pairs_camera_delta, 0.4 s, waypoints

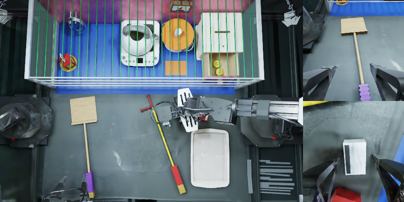R 113 43 839, -20 13 97, -19 -98 10, 57. L -260 264 715, -4 -75 66, 100 -2 4, 53. Camera 853, 2 -9 -100

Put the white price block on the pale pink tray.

R: position x=-4 y=+1 z=+2 rotation rx=+0.1 ry=-1.1 rz=-0.9 grip=+1 | L: position x=+0 y=+0 z=+0 rotation rx=+0.0 ry=-0.1 rz=+0.0 grip=+1
